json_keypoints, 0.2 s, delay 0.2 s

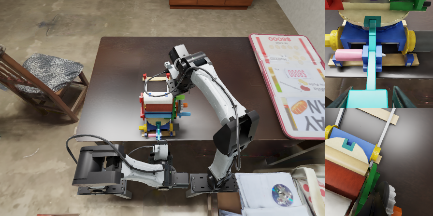R 354 -82 227, 26 14 -96, 45 -89 0, 0. L 147 -6 75, 89 3 -45, 4 -100 1, 40. Camera -98 -2 843, 51 -2 -86, -2 -100 2
{"right": {"points": [322.9, -98.2, 342.1, 349.2, -73.0, 227.3, 358.3, -90.8, 227.2]}, "left": {"points": [39.8, -9.8, 128.6, 148.3, -35.8, 75.3, 146.0, 23.7, 74.9]}}

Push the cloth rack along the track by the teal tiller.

{"right": {"points": [315.1, -99.5, 350.4, 343.1, -73.0, 236.3, 352.4, -90.7, 236.2]}, "left": {"points": [39.7, -9.7, 128.4, 147.9, -35.2, 74.5, 145.7, 23.4, 74.1]}}
